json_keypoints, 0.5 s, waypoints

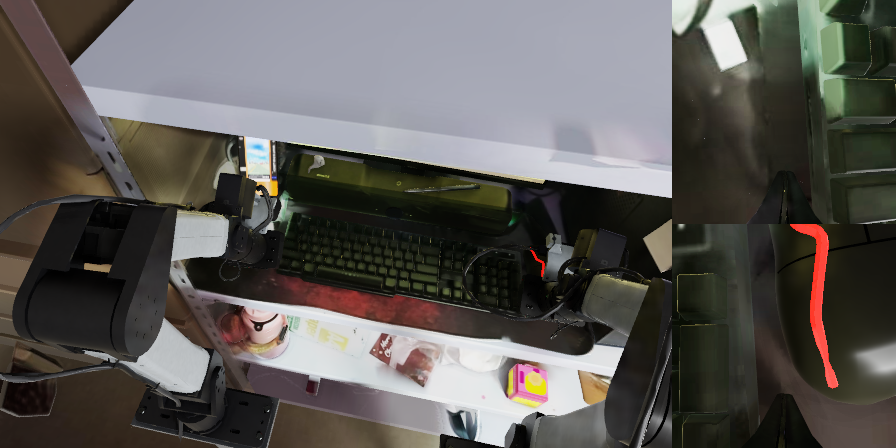R 295 -275 15, 46 4 -89, -2 -100 -5, 0. L 295 215 14, 46 -16 -88, -1 -98 18, 0. Camera -119 7 718, 58 11 -80, 20 -98 1
{"right": {"points": [240.8, -279.6, 121.8, 295.6, -264.7, 15.6, 295.3, -284.7, 14.5]}, "left": {"points": [240.6, 234.6, 119.3, 295.1, 205.2, 16.1, 295.3, 224.9, 12.5]}}

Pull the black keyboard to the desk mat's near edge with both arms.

{"right": {"points": [234.0, -259.8, 121.8, 285.3, -229.4, 17.1, 286.5, -249.1, 13.9]}, "left": {"points": [233.8, 214.8, 123.4, 283.5, 168.5, 24.0, 285.5, 187.6, 18.1]}}
